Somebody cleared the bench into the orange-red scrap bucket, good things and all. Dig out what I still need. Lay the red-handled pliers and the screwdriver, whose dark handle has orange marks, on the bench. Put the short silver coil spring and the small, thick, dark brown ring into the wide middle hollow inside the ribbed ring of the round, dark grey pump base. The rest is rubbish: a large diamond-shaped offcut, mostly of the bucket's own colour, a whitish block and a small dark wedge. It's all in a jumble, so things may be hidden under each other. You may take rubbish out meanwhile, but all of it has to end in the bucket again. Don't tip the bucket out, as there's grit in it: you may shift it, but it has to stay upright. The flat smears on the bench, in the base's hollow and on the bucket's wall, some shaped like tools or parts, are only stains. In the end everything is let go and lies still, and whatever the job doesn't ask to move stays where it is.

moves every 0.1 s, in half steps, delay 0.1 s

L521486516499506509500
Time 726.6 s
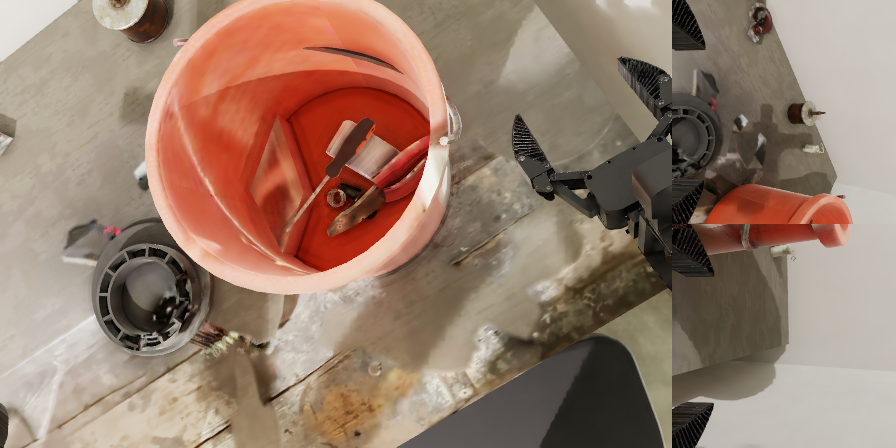C574 R511680306457527586589499545106e568672172 L362645231505558581600502492105e389638116

L542470531497512517500
L541472528498514515500
L540478530496512514500
L550484538492512514500
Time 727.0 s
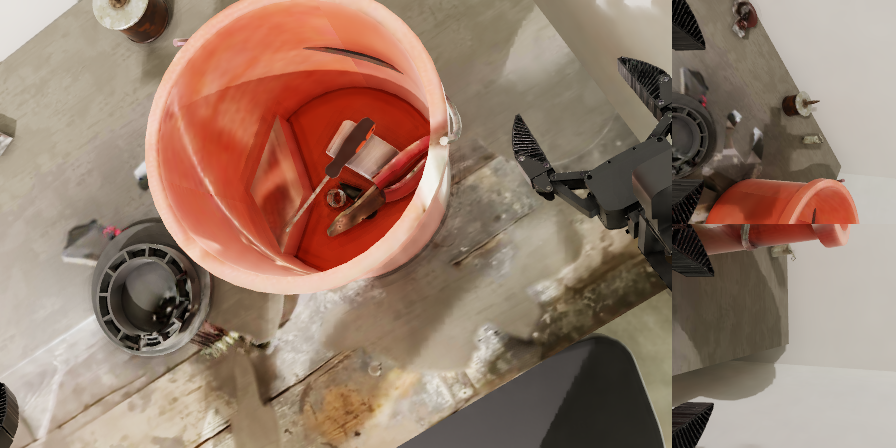C574 R511680306457527586589499545106e568672172 L369641236505560580598511485105e384635120

L558478543491514516500e448438542
L539482529494510510500e465444521
L535490527491508508500
L546492536488508509500
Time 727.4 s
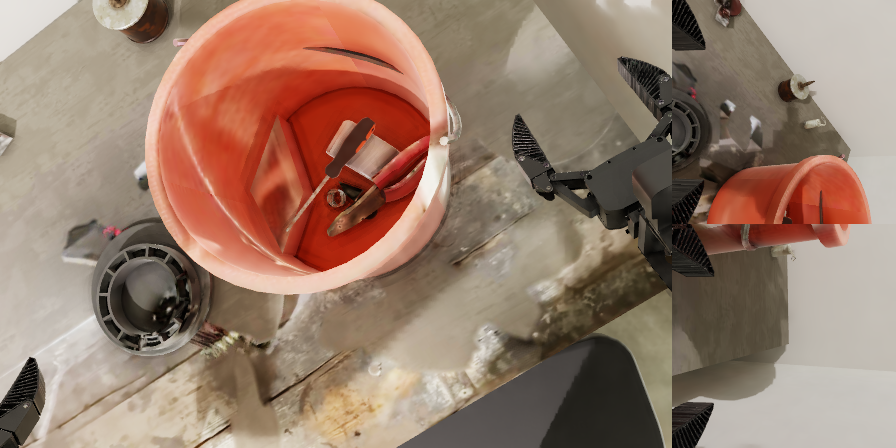C574 R511680306457527586589499545106e568672172 L379638243506565576595518476105e376624127

L557488542487512511500
L536492530491508508500
L534496529490508506500
L548500537485510505500
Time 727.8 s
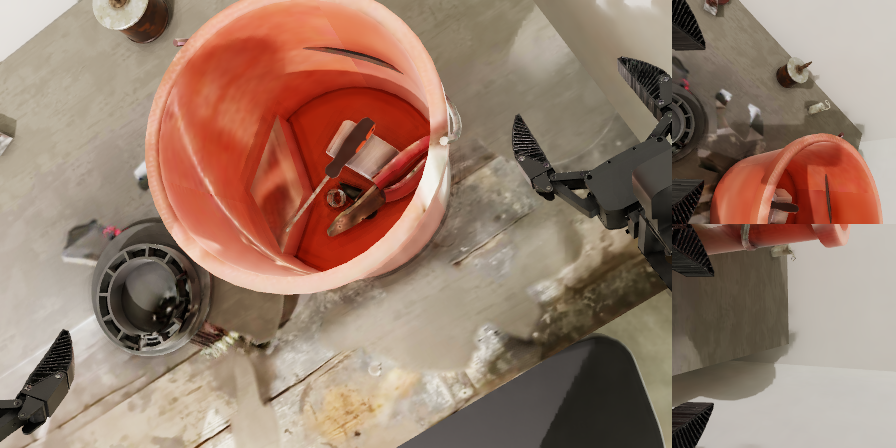C574 R511680306457527586589499545106e568672172 L388636249506571570593522469105e370611136

L554500543483510509500
L535504527487506506500
L535506527488506505460
L546508536485508503460
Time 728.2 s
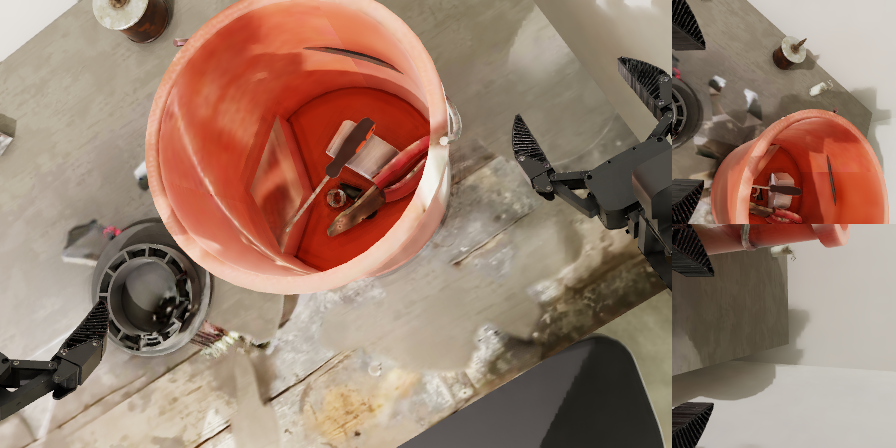C574 R511680306457527586589499545106e568672172 L399636257508578562589522460104e368588147

L553508540483510506460e522416586
L535508527488506505460e516452565
L539512532489506503470
L547518539486506504481
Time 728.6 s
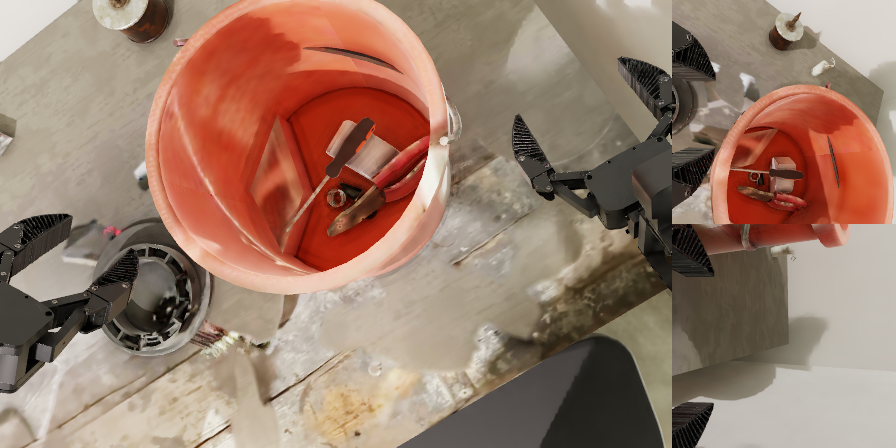C574 R511680306457527586589499545106e568672172 L407637263509583554586521454060e371574159

L555520541484510504491
L536514530490506501500
L536520530492504502500
L544530535487506502500
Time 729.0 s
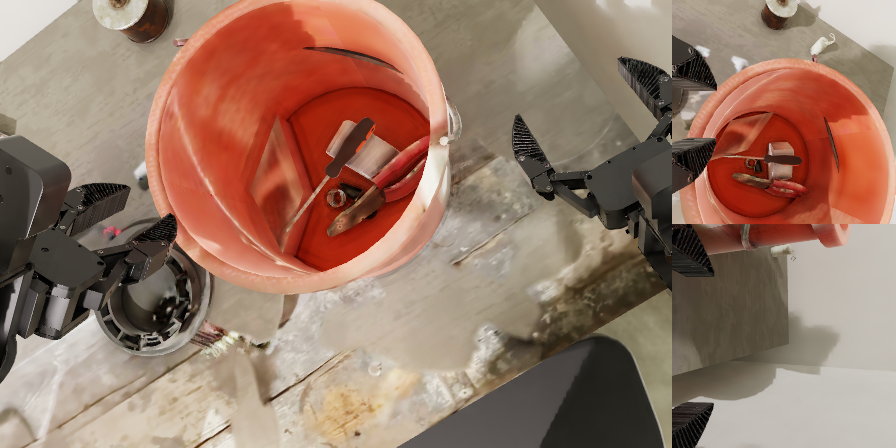C574 R511680306457527586589499545106e568672172 L417641271510589545583518447043e379565175

L552536537487508502500
L533524526493504500500
L533530523491504499500
L538540531491504499500
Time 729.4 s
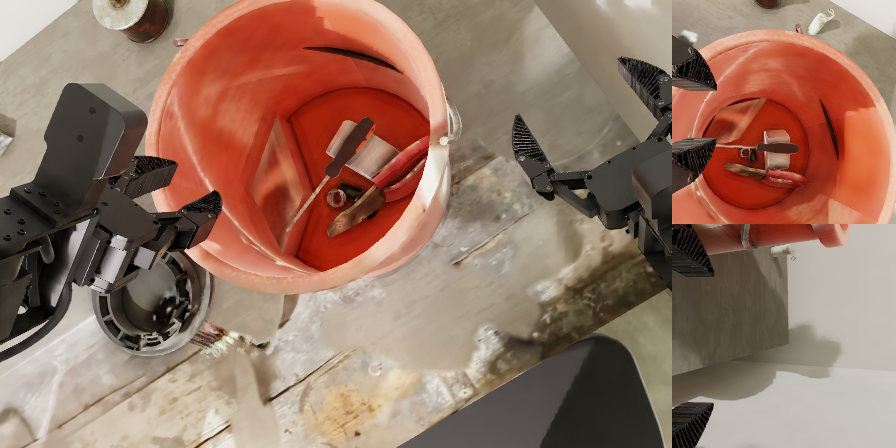C574 R511680306457527586589499545106e568672172 L425647277510592538581515443043e386562188

L545550533490506501500
L531536522493504500500
L527540520496504500500
L530550524494502499500
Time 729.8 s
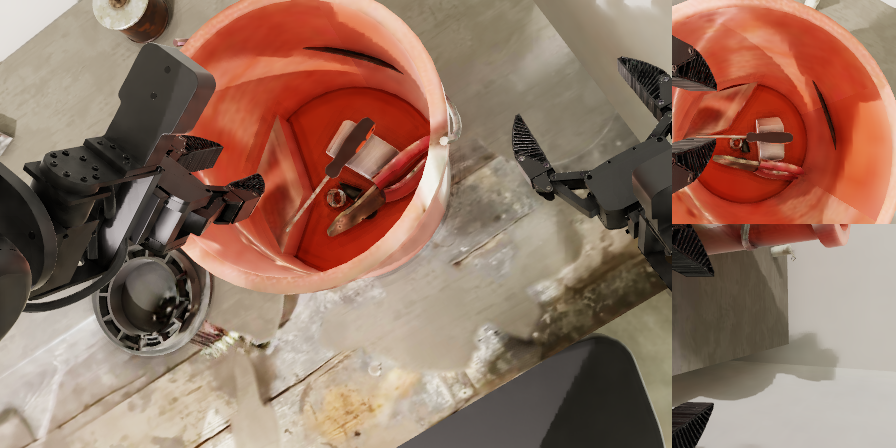C574 R511680306457527586589499545106e568672172 L433656282511594532579512439043e393563199

L537562524491502499500
L524542518
L522546515496502500500
L523556520496502500500
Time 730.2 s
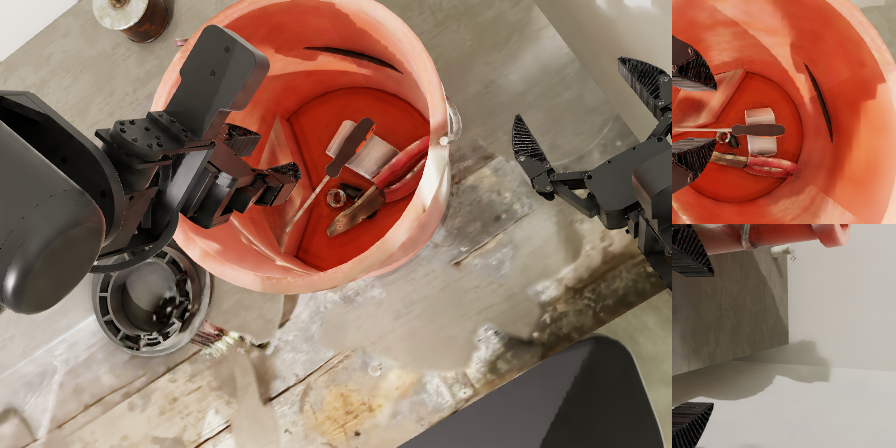C574 R511680306457527586589499545106e568672172 L438664286511595528578509437043e398567207

L528566519493502500500
L518548513
L516538512497500498500
L513534514
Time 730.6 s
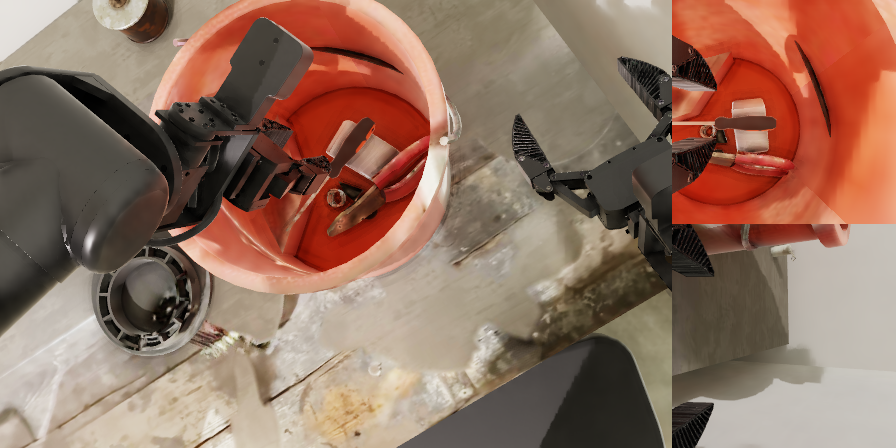C574 R511680306457527586589499545106e568672172 L444675290512596525577507436043e404573215

L515534511497500501500
L511528509e511530518
L509522508497502501500e504530514
L510518506
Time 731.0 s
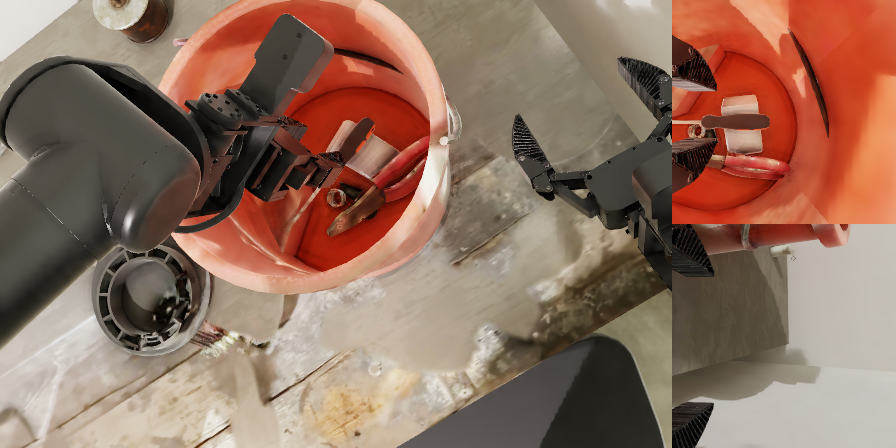C574 R511680306457527586589499545106e568672172 L446682292511597523576506436043e407578218

L509512505
L507510504
L506510506
L506512506498500499500
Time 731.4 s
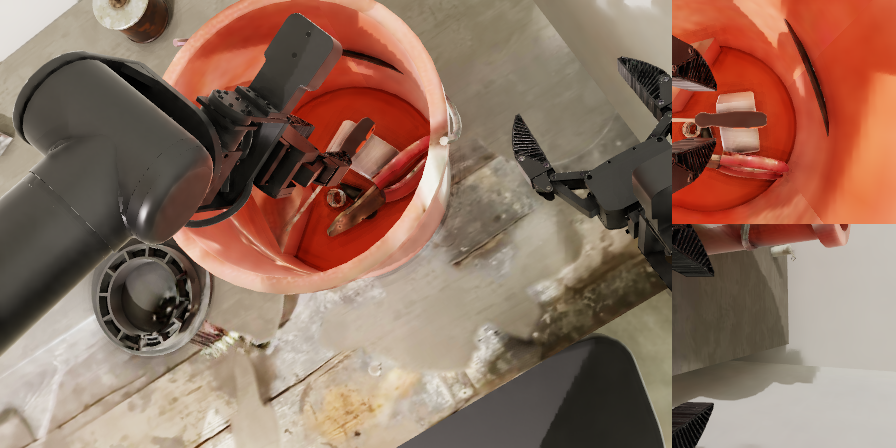C574 R511680306457527586589499545106e568672172 L447684293512597522576505435043e407581220

L506512506
L502508504e498518503
Le495516501
hold
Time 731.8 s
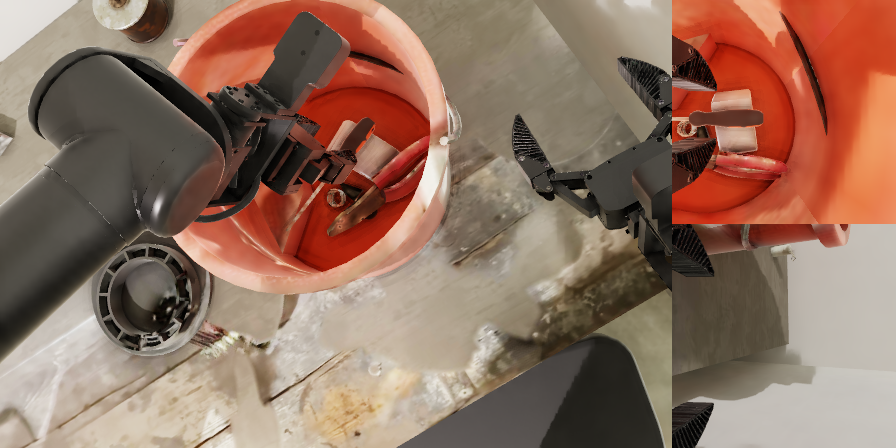C574 R511680306457527586589499545106e568672172 L448686293512597522576505435043e408583221

hold
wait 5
L504522505
L509546508
L511560502
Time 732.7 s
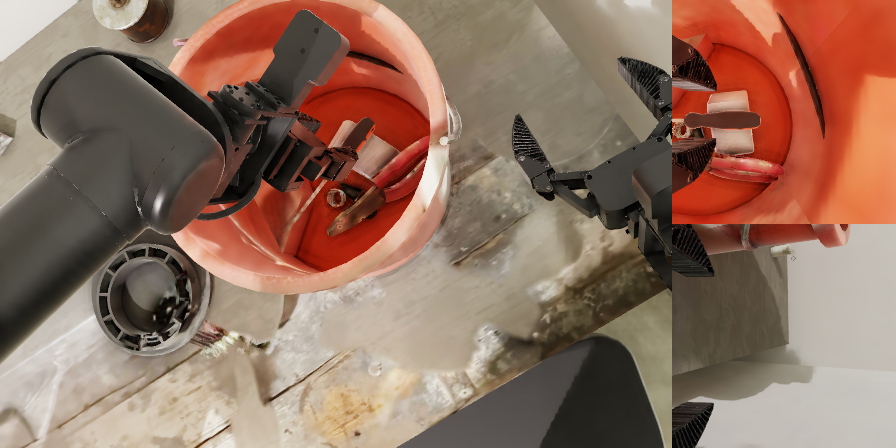C574 R511680306457527586589499545106e568672172 L448687294512597522576505436043e408584221

L505560499
L501546498
L501534498e498534503
L502520501e495530501
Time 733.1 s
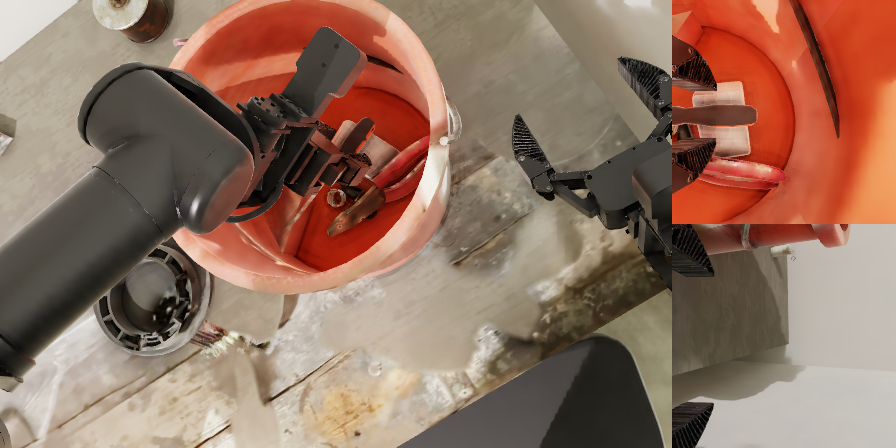C574 R511680306457527586589499545106e568672172 L449699295512597522576505435043e410592224

L505514499
L504506500501500498460
L502502501500500500460
L504500498498500499467
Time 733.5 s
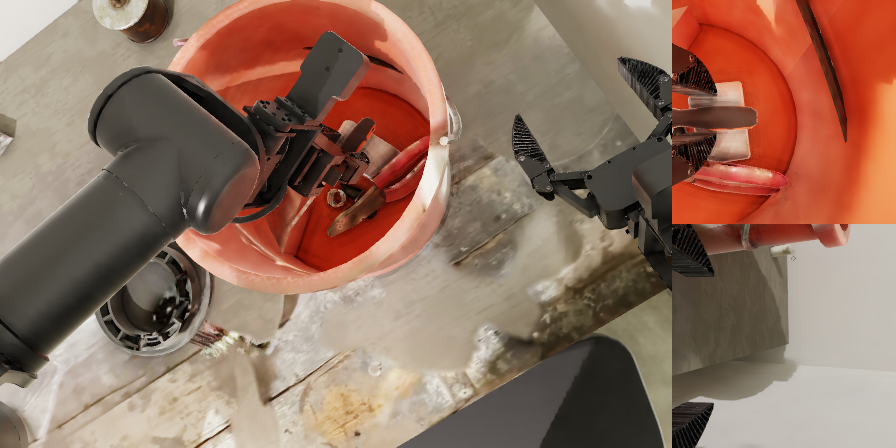C574 R511680306457527586589499545106e568672172 L449701295512597522576506436028e409595224

L506502494498502499478
L506502494498502499478
L505502496498500499478
L505478496
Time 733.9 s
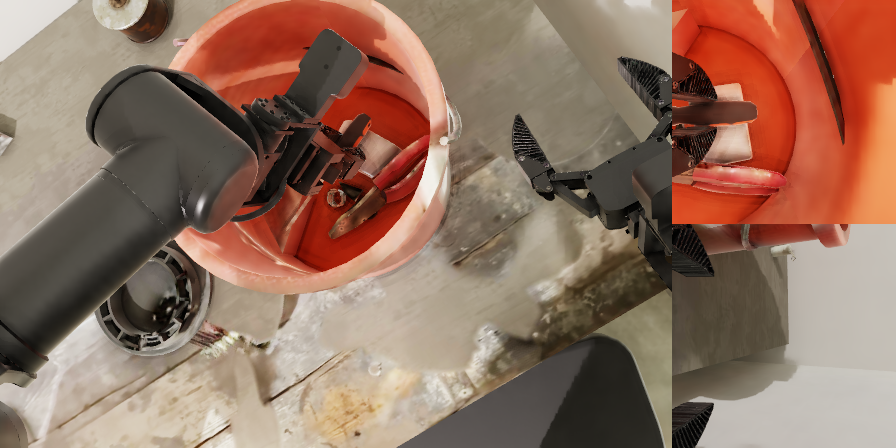C574 R511680306457527586589499545106e568672172 L449701295512597522576505436022e409595224

L502454497
L500420504
L498400508
L501434510
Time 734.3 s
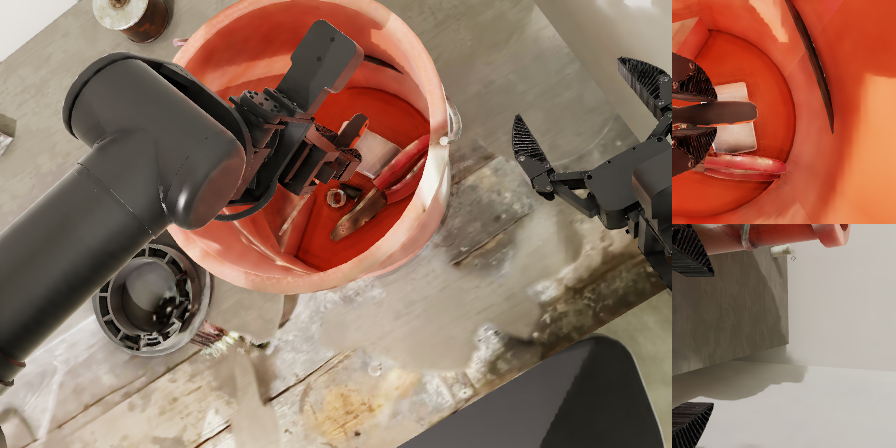C574 R511680306457527586589499545106e568672172 L450691294512597520576504436022e409590223

L499474509e495496497
Le496508500
L500498504
L497496505
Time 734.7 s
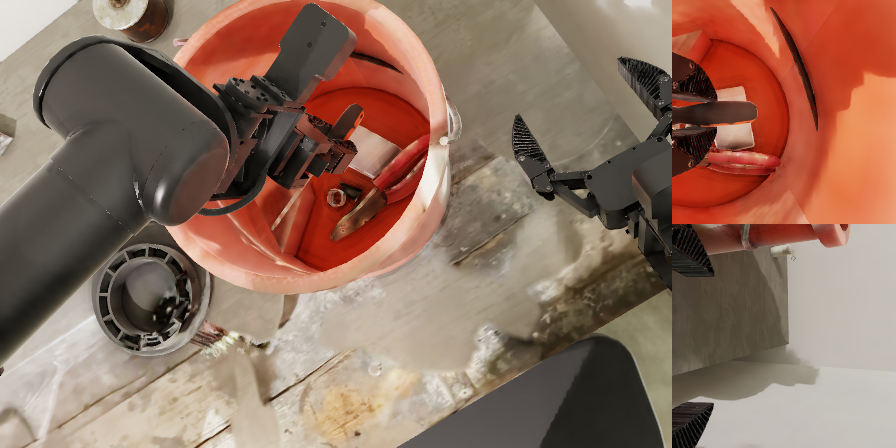C574 R511680306457527586589499545106e568672172 L450685294513597521576504435022e408587222

L497496505
L498498503
L498498503
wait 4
L501464503502502501490
L501430505504502500490
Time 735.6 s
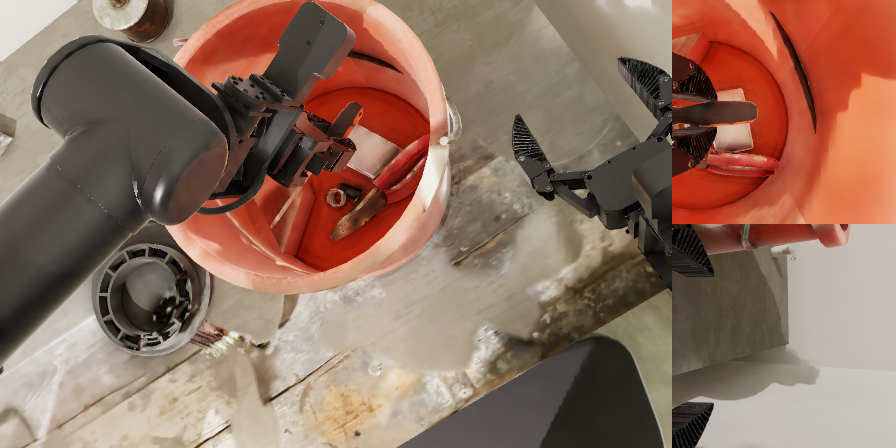C574 R511680306457527586589499545106e568672172 L450684295512597521576505435022e408586221

L505396512510504499490
L505384512512504500490
L504378505513504501490
L502378497513506501490
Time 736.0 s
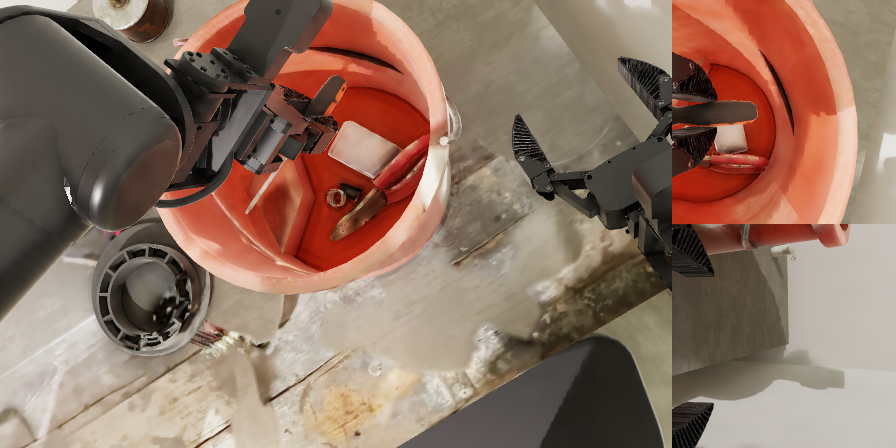C574 R511680306457527586589499545106e568672172 L450664297513595527575509435022e406576217

L495382476512506503490
L495386460511506502490
L489404436510506503490
L485420418508504502490
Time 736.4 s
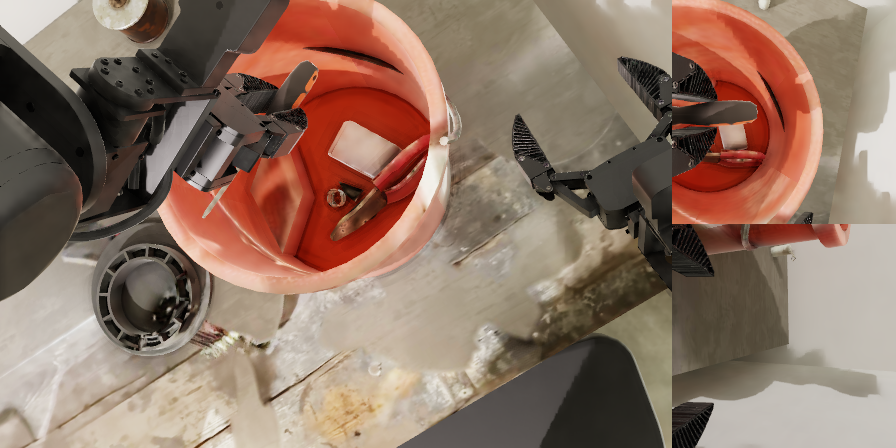C574 R511680306457527586589499545106e568672172 L448641290513593534573515433022e401565208

L485452418
L486474428503504502490
L486488428
L492490449
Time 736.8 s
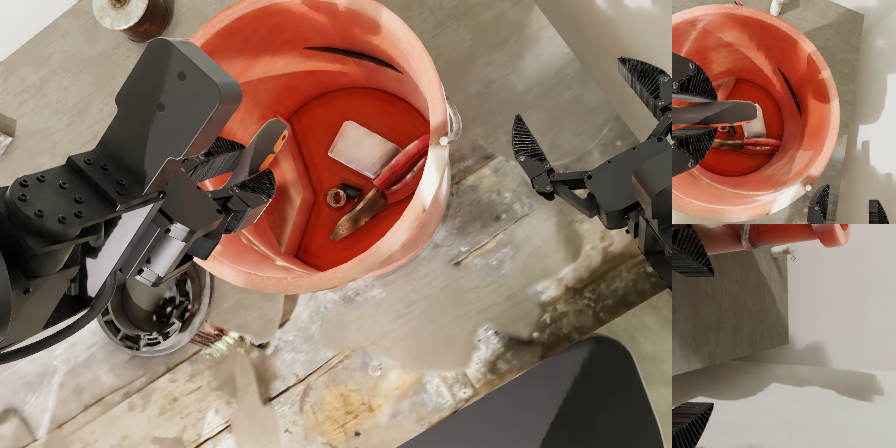C574 R511680306457527586589499545106e568672172 L445632274513592537571517432022e393560195

L491496451
L489502436e479488449
L484506428497502501490e477488440
L485504450
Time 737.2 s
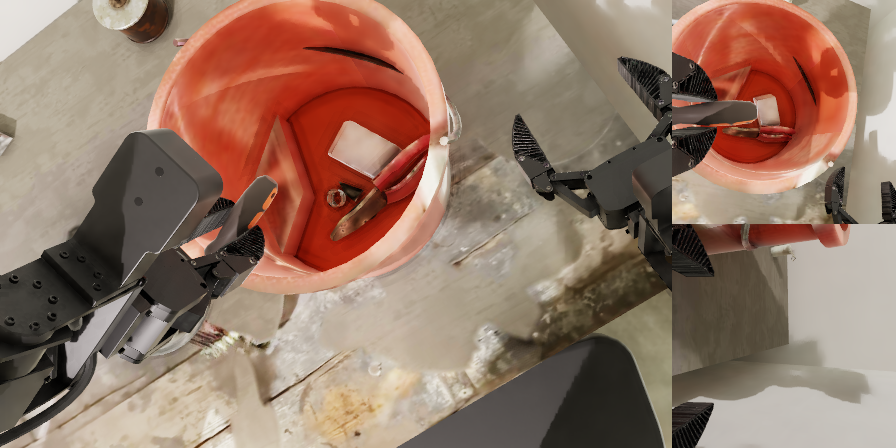C574 R511680306457527586589499545106e568672172 L443631263513592537571517432022e387559186

L490512450
L488520437497502501490
L485524429
L490518450
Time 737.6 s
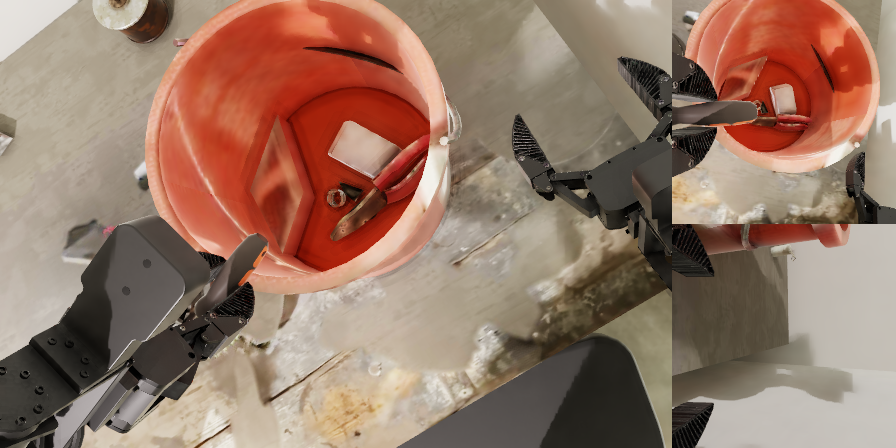C574 R511680306457527586589499545106e568672172 L441633253513593536570517431022e383560179

L492528454496500502490e488504472
L489540447495500501490e485510470
L487546439495502501490
L492532458
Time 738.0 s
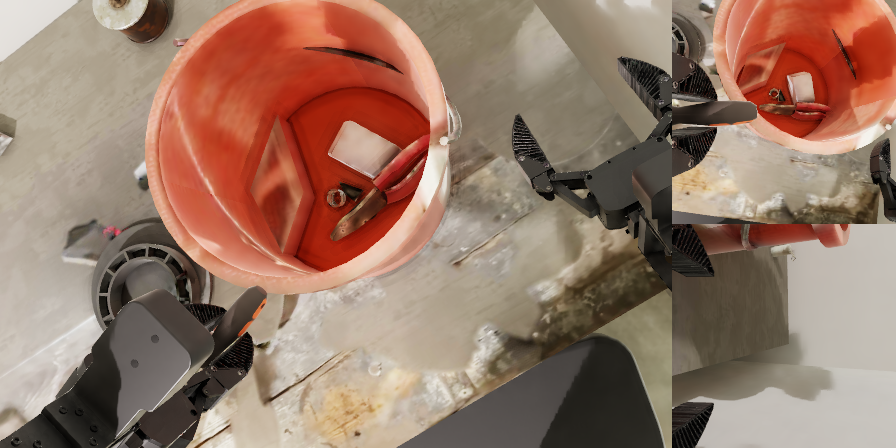C574 R511680306457527586589499545106e568672172 L438639241512593534570516430022e379563171

L497542466496502500490
L494556466495500501490
L493568457493500500490
L496548467494502499490
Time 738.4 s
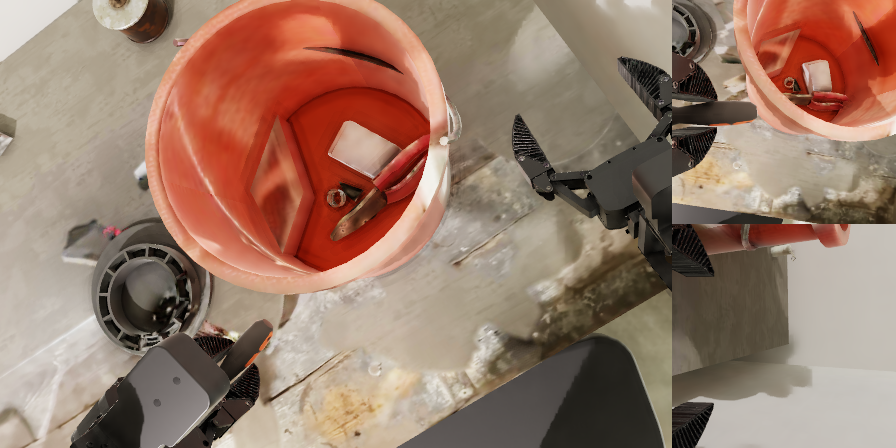C574 R511680306457527586589499545106e568672172 L437648234512594532569515430022e375568168

L498552476493502500490
L499566478493500500490
L500578472491500499490
L500556479494500499490
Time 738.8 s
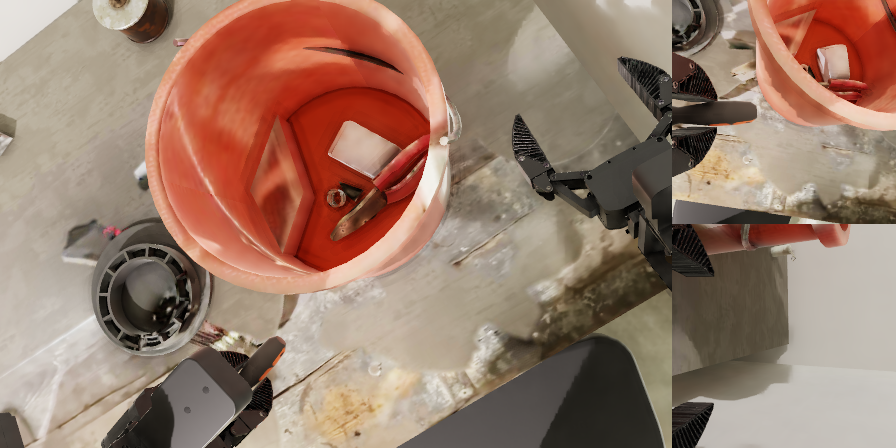C574 R511680306457527586589499545106e568672172 L436660230512595529569513429022e373573169

L501556482493502500490
L501566487495502501490
L500578479491500499490
L501556482492500498490
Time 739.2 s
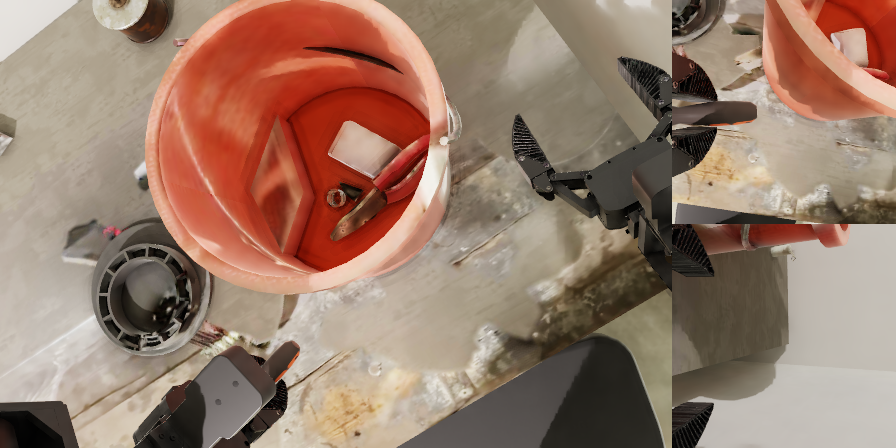C574 R511680306457527586589499545106e568672172 L435672229512596526569511428022e372578172

L502556485493500500490
L502566489495500501490
L499578481491502499490
L500556484492500498490
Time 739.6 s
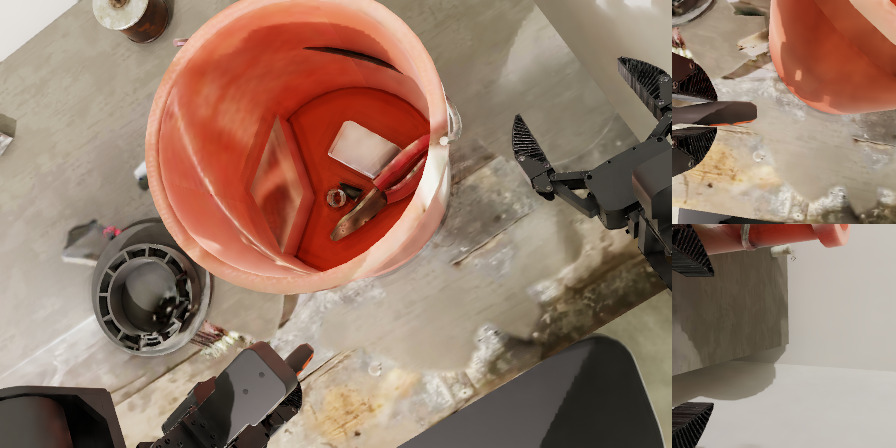C574 R511680306457527586589499545106e568672172 L435684227511597524569509428022e371583176

L503556483493500500490
L502566489495500501490
L501574482491500499490
L499556486494500499490
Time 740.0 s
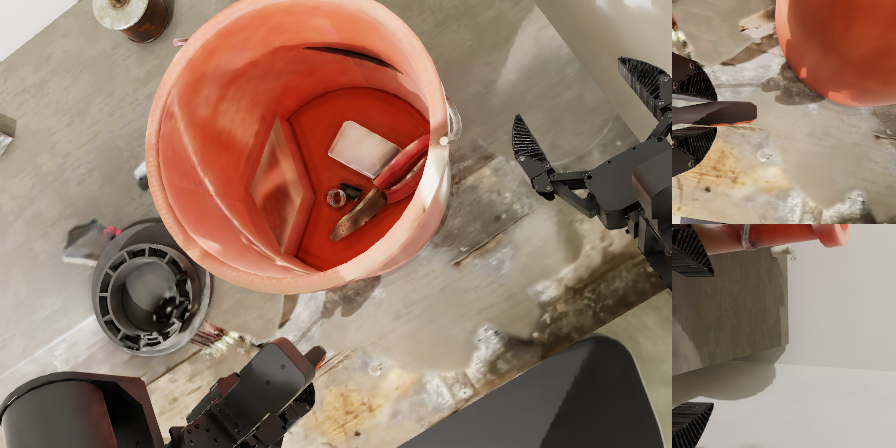C574 R511680306457527586589499545106e568672172 L435696226511597520569507428022e372589181

L501546487
L501544491
L502540489
L501534491
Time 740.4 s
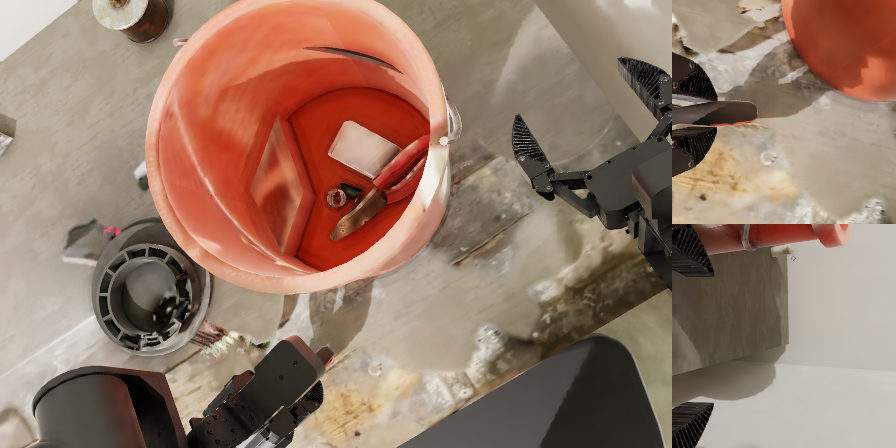C574 R511680306457527586589499545106e568672172 L435705225512597519569506428022e372593183

L501528494
L501522494
L501518494497500501490
L500516496
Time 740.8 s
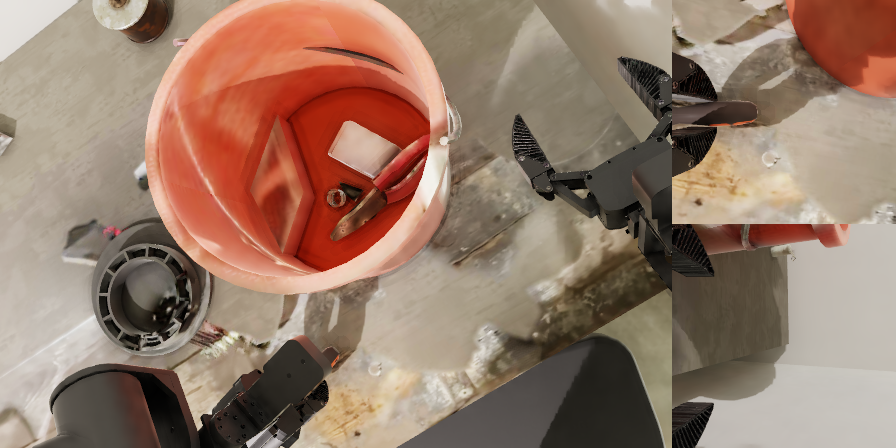C574 R511680306457527586589499545106e568672172 L435710225512598519569505428022e372596185

L500514496
L501514494
L501516494
L500512496
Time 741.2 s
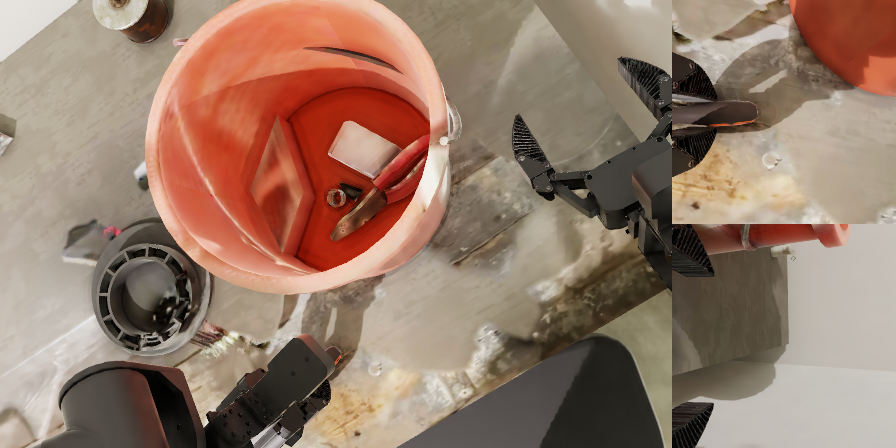C574 R511680306457527586589499545106e568672172 L435712225512598518569505428022e373597186

L500506496
L500502496
L500502496
L500502496
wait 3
L501500498498502499514
L501500498498502499512
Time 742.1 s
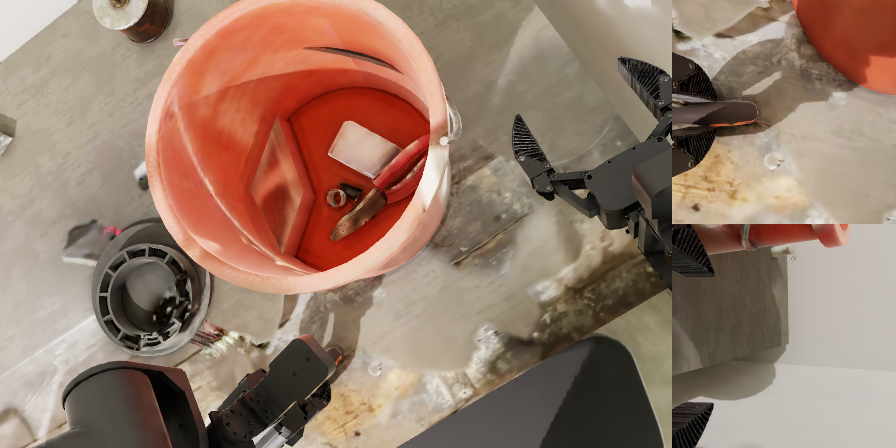C574 R511680306457527586589499545106e568672172 L435714224512598518569505428023e373598186

L499500502500500500510
hold
hold
hold
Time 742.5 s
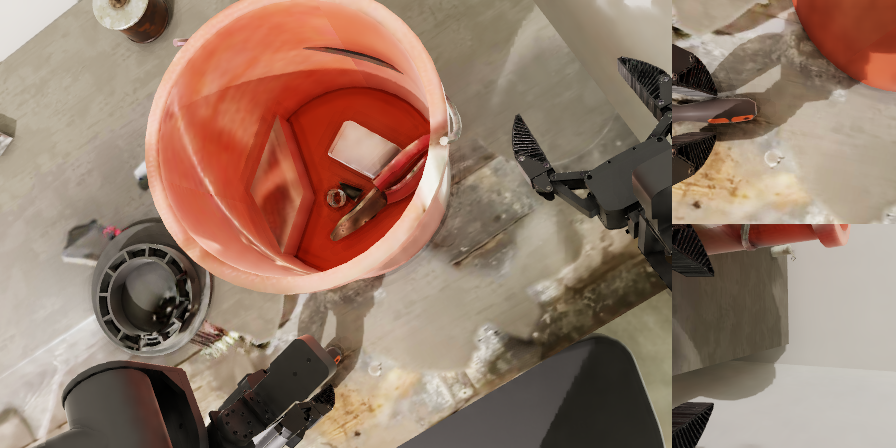C574 R511680306457527586589499545106e568672172 L435714224512598517568504427033e373597186

hold
L500462500
L500426500
L505396512499502497500
L506384517496504495500
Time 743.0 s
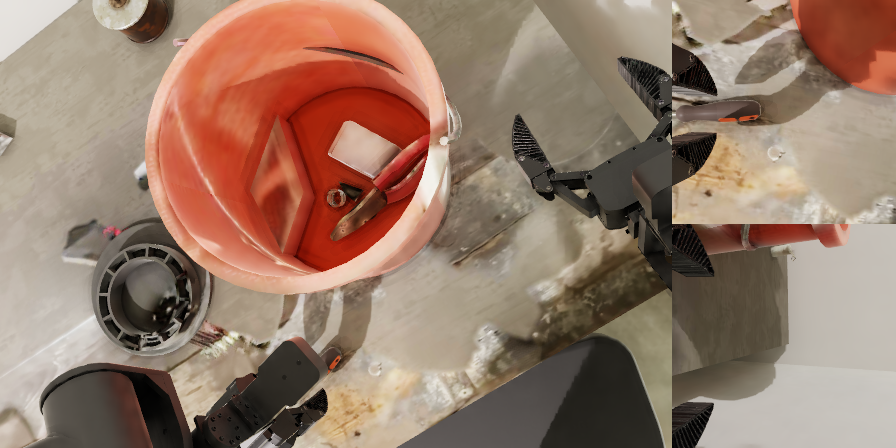C574 R511680306457527586589499545106e568672172 L435704223512598515569503427033e372592184

L504378525496504495500
L503378527494504494500
L504378530492504493500
L503378532492504493500
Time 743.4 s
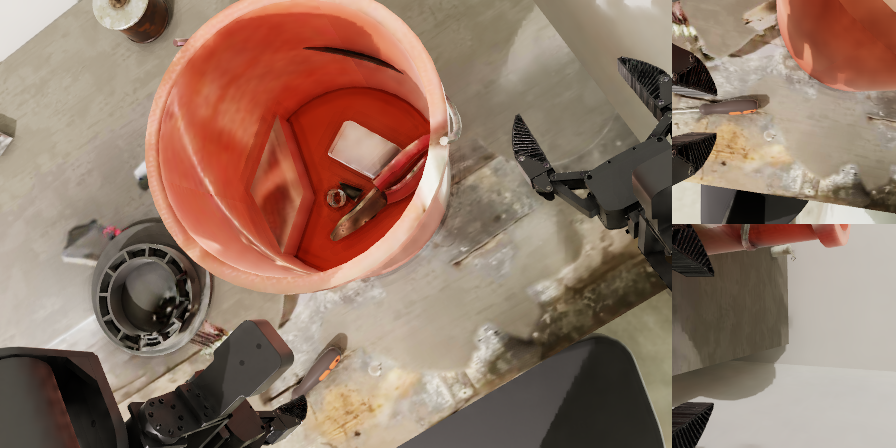C574 R511680306457527586589499545106e568672172 L436681225517598507566493426033e374579180

L503380534492504493500
L506382538492504493500
L509388552492504493500
L511394564492504493500
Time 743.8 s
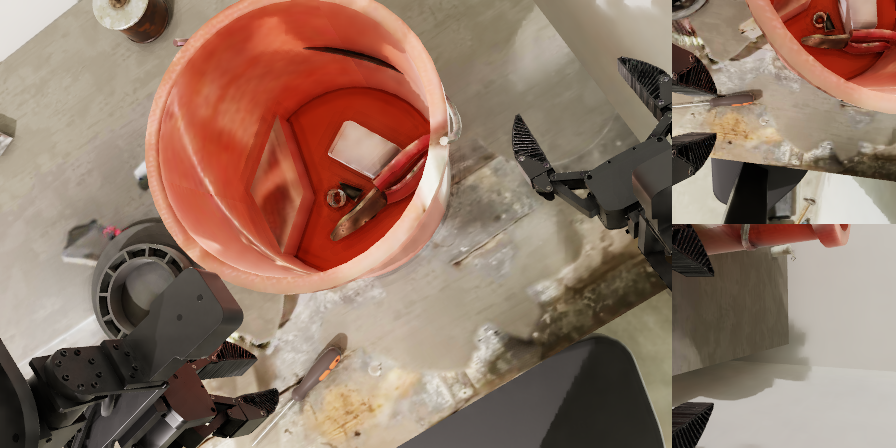C574 R511680306457527586589499545106e568672172 L438657230523597497563483424033e379569181

L514424568494504494500
L514452568496502495500e545462538
L512468563495502497500e548462537
L503478543
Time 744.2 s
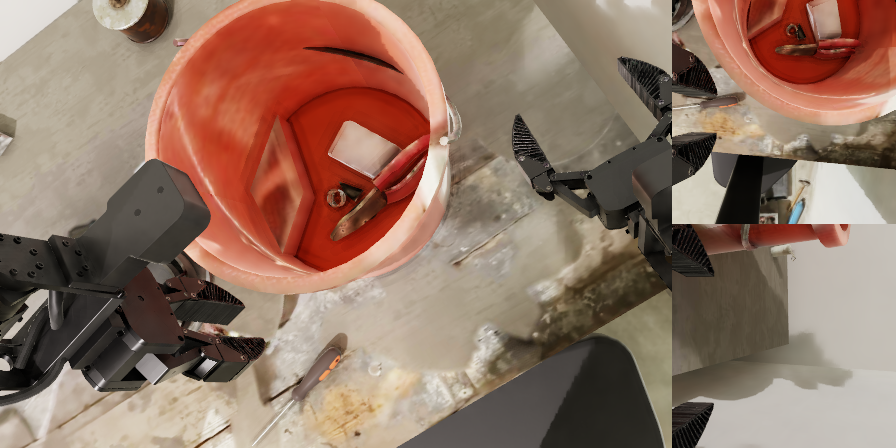C574 R511680306457527586589499545106e568672172 L440643242527596492560476424033e386562188

L508496546498500499500
L512508560495502497500
L515516566495502497500
L509512544e534496533
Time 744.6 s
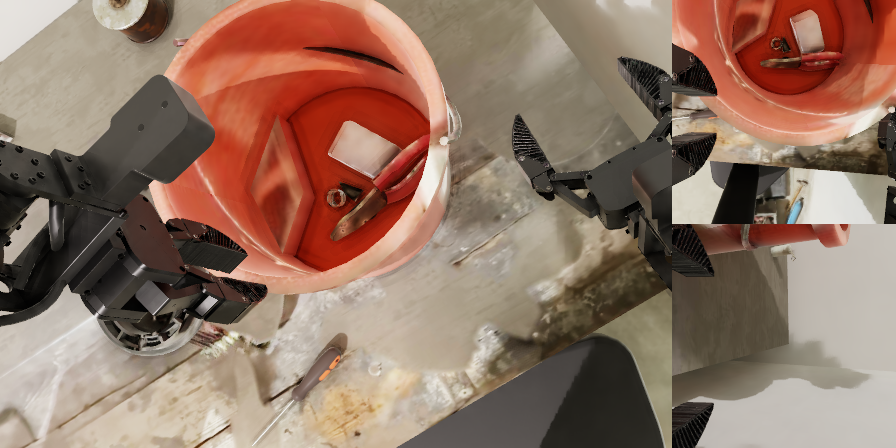C574 R511680306457527586589499545106e568672172 L442641254527596490559475423033e393559196

L510526538497502498500e530502531
L510540547
L513552549496502500500
L510536531
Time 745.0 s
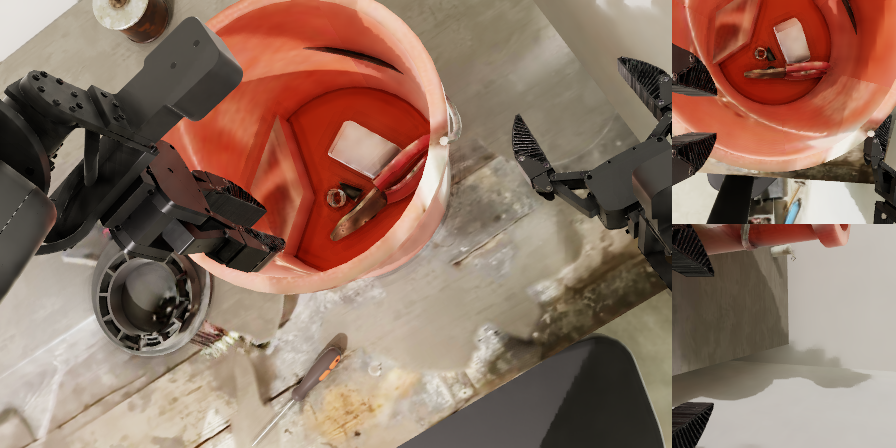C574 R511680306457527586589499545106e568672172 L445647265528595488557473423033e401561205

L511542525497502498500
L513556530
L514570529494502499500
L509548521
